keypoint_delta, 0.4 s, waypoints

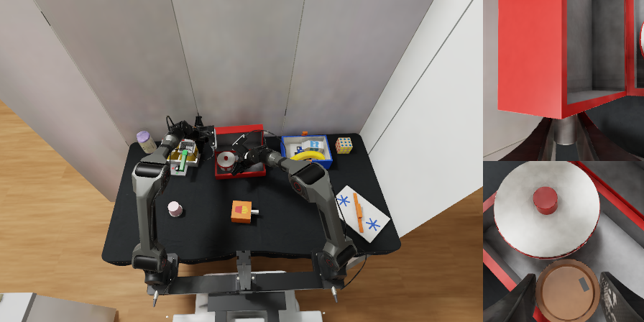R -35 981 634, -39 86 34, 64 -1 76, 45. L -176 918 745, 34 80 50, 7 50 -86, 16. Camera 1042, -2 83 55, 100 3 0

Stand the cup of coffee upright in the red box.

R502504498505502502499502495 L500500500499492514501508486
